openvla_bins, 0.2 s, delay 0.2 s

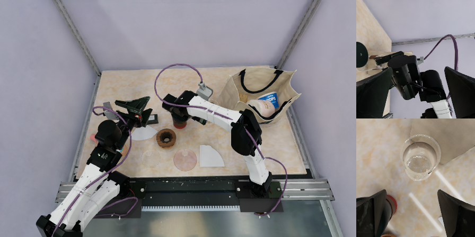R 106 -36 936, 53 -26 81, 76 55 -33, 86. L -121 -53 755, 34 -83 44, 4 -46 -89, 87. Camera 942, -4 -51 -86

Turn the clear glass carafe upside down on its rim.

128 128 128 128 128 128 255 128 128 128 128 128 128 255
